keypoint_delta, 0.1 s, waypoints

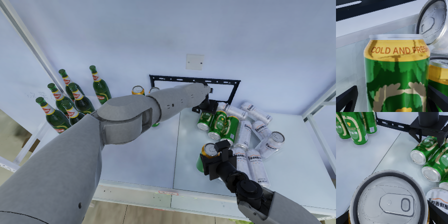R 163 598 267, -28 51 82, 95 0 32, 66. L 217 728 567, 33 94 11, 88 -26 -40, 80. Base. Head 8 52. Camera 767, 0 79 62, 100 0 0

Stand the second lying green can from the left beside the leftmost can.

R499500499539499514461499488 L504506504503500498496501504 B500500500 E500500
